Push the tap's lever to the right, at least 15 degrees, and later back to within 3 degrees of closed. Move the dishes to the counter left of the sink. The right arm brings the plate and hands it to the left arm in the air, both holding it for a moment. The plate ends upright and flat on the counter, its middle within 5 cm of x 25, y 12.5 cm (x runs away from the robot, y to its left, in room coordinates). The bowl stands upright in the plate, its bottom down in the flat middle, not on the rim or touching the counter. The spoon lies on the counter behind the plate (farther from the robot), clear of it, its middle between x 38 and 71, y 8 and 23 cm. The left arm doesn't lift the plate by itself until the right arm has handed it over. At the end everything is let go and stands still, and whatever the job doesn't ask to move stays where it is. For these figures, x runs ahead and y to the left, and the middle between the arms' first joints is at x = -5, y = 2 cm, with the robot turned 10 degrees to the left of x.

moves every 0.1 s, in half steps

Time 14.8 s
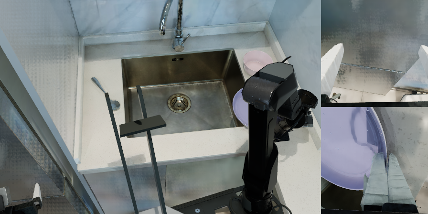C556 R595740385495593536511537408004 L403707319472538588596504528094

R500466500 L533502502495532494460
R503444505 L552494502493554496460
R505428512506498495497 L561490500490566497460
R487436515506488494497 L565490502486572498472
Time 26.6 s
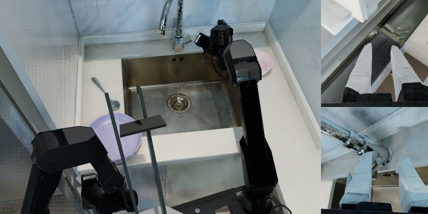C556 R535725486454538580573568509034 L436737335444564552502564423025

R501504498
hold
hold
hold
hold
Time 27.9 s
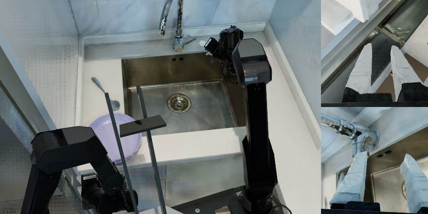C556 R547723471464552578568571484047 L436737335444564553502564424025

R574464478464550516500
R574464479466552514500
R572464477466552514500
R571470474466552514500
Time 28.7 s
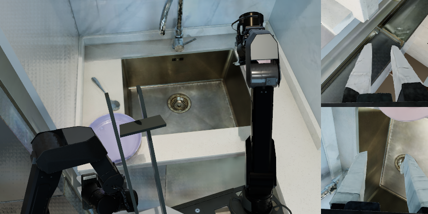C556 R576720455501587550509549413047 L436737335444564553502564424025

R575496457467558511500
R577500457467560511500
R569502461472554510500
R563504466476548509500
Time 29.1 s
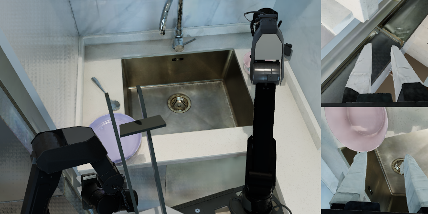C556 R590720445509596526469527409047 L436737335444564553502564424025

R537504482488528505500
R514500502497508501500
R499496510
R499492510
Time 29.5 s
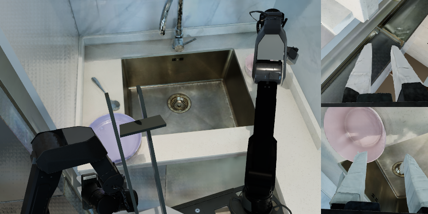C556 R593721443510597520461522411047 L436737335444564553502564424025

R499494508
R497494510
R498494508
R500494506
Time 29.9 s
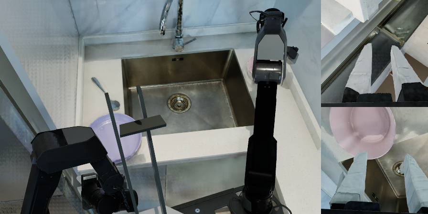C556 R593721443510597521461523411047 L436737335444564553502564424025

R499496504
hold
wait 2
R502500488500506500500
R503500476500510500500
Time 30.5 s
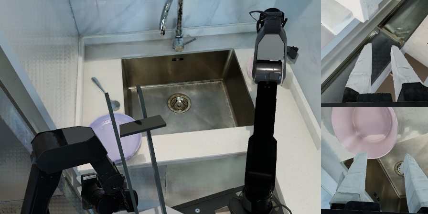C556 R593721443510597522460524412047 L436737335444564553502564424025

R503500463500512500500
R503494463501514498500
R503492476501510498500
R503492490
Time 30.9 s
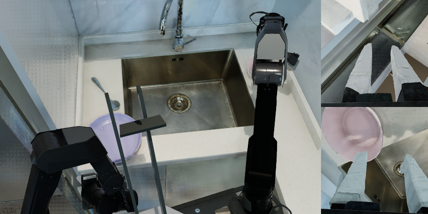C556 R593721438511597521454524414047 L436737335444564553502564424025

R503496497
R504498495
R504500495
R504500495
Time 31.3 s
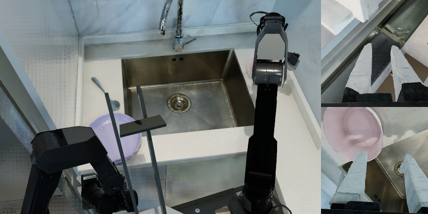C556 R593721438511597521454524414047 L436737335444564553502564424025

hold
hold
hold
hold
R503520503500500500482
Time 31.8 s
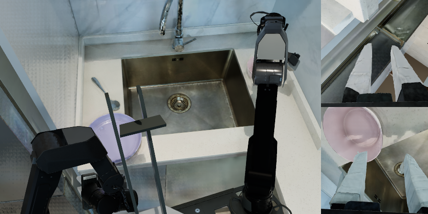C556 R594721438512597521454524415044 L436737335444564553502564424025

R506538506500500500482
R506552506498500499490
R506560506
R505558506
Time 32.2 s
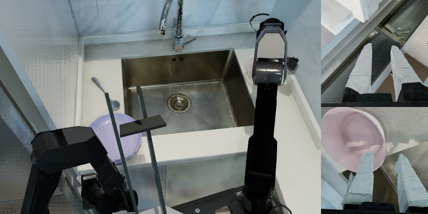C556 R596729440513597523454526415030 L436737335444564553502564424025

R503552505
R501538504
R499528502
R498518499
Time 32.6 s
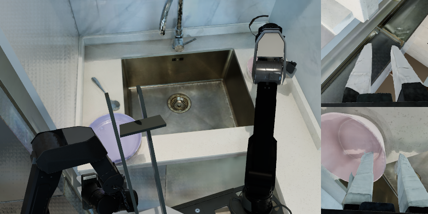C556 R596734441512597522454525415030 L436737335444564553502564424025

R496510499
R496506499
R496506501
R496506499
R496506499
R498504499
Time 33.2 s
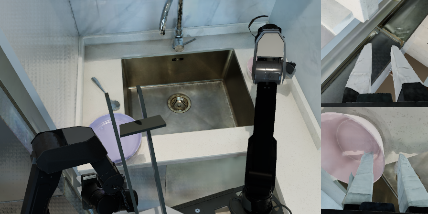C556 R596735441512597522454525415030 L436737335444564553502564424025

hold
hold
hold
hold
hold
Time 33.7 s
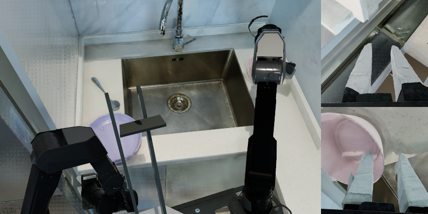C556 R596735441512597521454524415030 L436737335444564553502564424025

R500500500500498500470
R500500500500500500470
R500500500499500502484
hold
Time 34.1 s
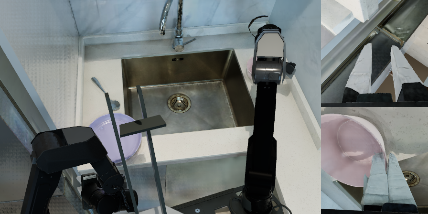C556 R596735441512597521454525415004 L436737335444564553502564424025

hold
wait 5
R500480500
R498458499
R489440496503492499497
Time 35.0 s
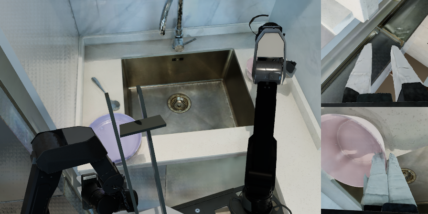C556 R595732439510598518455521413004 L436737335444564553502564424025

R477428493506484495497
R443436475507470498497
R415448464509458499497
R391464448506450500497
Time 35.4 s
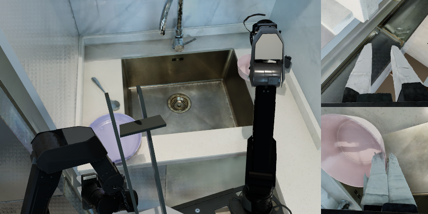C556 R586726434507598519471521407004 L436737335444564553502564424025

R384468444509446499497
R382470443509442499497
R382470441508442501497
R382472441508442501497
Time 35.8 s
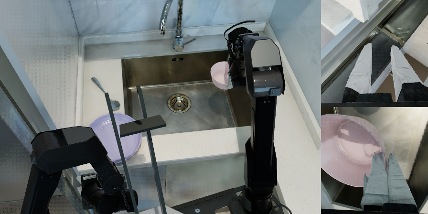C556 R562724421497598520512521403004 L436737335444564553502564424025

R382474441508442501497
R380476441508442502497
R380480441506442502497
R383484440506442502497
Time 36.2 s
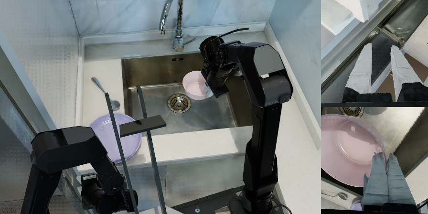C556 R540722410489598519549522415004 L436737335444564553502564424025

R381486439505442504497
R382488437503442503497
R381490439503442503497
R381494439503442503497
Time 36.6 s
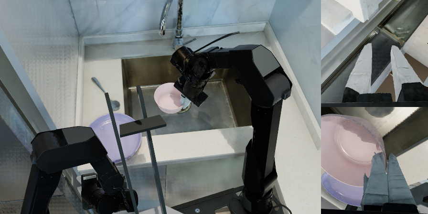C556 R518720397482597514577523441004 L436737335444564553502564424025

R379498438501442503497
R382500437502442501497
R379500438502442501497
R383506440500450500497
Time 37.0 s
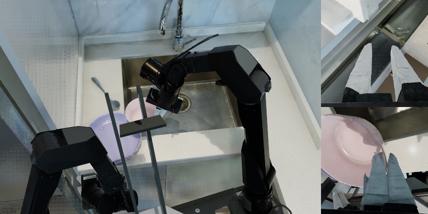C556 R496720385477597506594524475004 L436737335444564553502564424025

R387514445500460500497
R399528455500474500497
R409536463500486500497
R435546475501494498497
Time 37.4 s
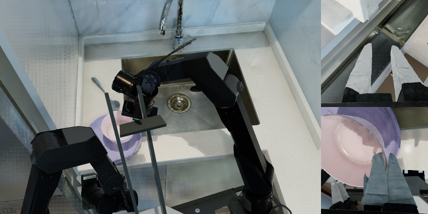C556 R478724377476597502597524491004 L436737335444564553502564424025

R453550483
R475548494
R487542500
R497530501
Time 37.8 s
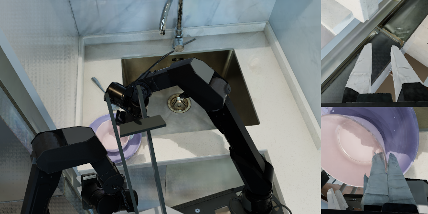C556 R473732375477597501597523492004 L436737335444564553502564424025

R501520504
R500510506
R505506506
R505506506
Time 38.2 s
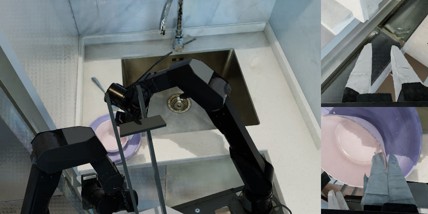C556 R473733375475597502596525492004 L436737335444564553502564424025

R505506506
R505506504
R505506506
R505506504
R505504504
R505504504501502498527
R505504504501502498527
R507488504502502501519
R506470502
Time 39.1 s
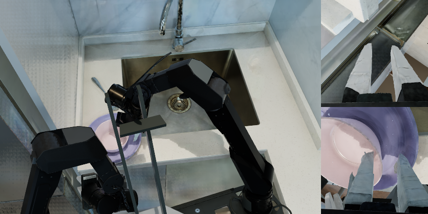C556 R474735375477597502597523491029 L436737335444564553502564424025

R515446511
R520428523505502506500
R530430558513506512500
R542442587518510516500
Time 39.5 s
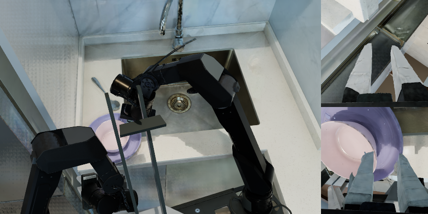C556 R479726381475597505596525492029 L436737335444564553502564424025

R560460616522514517500
R566472630523516520500
R573478634527518519500
R575480633530518518500
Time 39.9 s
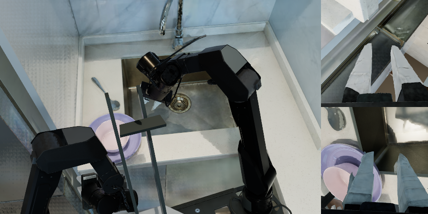C556 R491724405466592522593536489029 L436737335444564553502564424025

R578482630530518518500
R580482631530518518500
R583482629532516517500
R583484627534516517500
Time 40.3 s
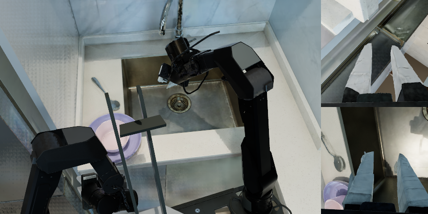C556 R505723429459581543586549490029 L436737335444564553502564424025

R588484625534516517500
R590488621535516515500
R592490620536514513500
R594498614534512513500
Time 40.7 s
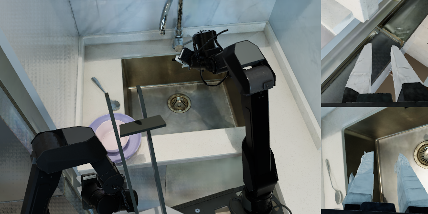C556 R521719452455562564579561497029 L436737335444564553502564424025

R597502611534512513500
R598506607534512513500
R583510587529508509500
R570512571523506507500
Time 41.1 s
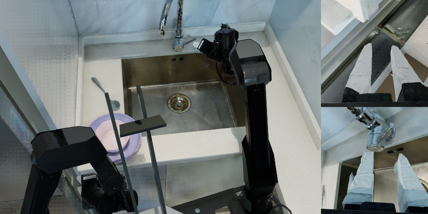C556 R538719471454543578574567507029 L436737335444564553502564424025

R537506541513504506500
R515502518
R498496506
R494488505
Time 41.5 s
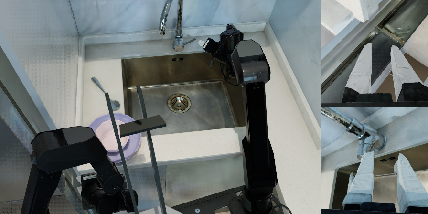C556 R542721474456540580574567507029 L436737335444564553502564424025

R492488504
R493488502
R495490503
R496492501
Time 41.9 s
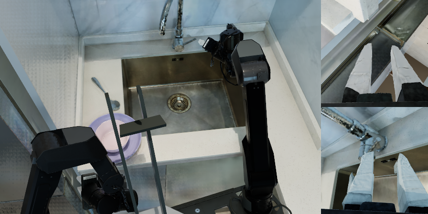C556 R542720474455539580573568508029 L436737335444564553502564424025

R497496501
R498498499
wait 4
R489508515500500500514
R478514531500500500514
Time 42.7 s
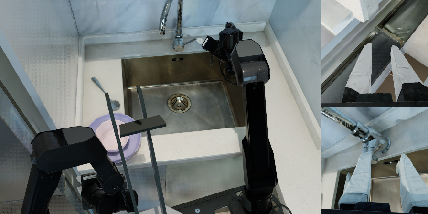C556 R540719476455538581573568509039 L436737335444564553502564424025

R470524543498500499508
R470536543
R474532536
R476528528
